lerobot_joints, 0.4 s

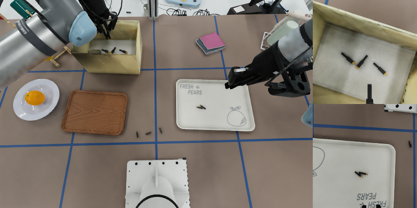R joints 44 -81 124 -82 126 -114, 380 -274 230, 0 26 -97, 2 97 26, 17. L joints -53 -139 -80 -84 -124 -62, 641 186 206, 1 0 -100, 23 -97 1, 10. Camera 189 -7 648, 30 -1 -95, -3 -100 0
{"right_j1.pos": 43.7, "right_j2.pos": -81.1, "right_j3.pos": 123.9, "right_j4.pos": -81.8, "right_j5.pos": 126.1, "right_j6.pos": -114.5, "right_grip.pos": 19, "left_j1.pos": -52.9, "left_j2.pos": -139.4, "left_j3.pos": -80.1, "left_j4.pos": -83.8, "left_j5.pos": -124.2, "left_j6.pos": -62.0, "left_grip.pos": 11}

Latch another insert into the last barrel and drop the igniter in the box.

{"right_j1.pos": 43.7, "right_j2.pos": -81.1, "right_j3.pos": 123.9, "right_j4.pos": -81.8, "right_j5.pos": 126.1, "right_j6.pos": -114.5, "right_grip.pos": 20, "left_j1.pos": -51.3, "left_j2.pos": -138.7, "left_j3.pos": -77.2, "left_j4.pos": -88.2, "left_j5.pos": -123.5, "left_j6.pos": -63.4, "left_grip.pos": 0}
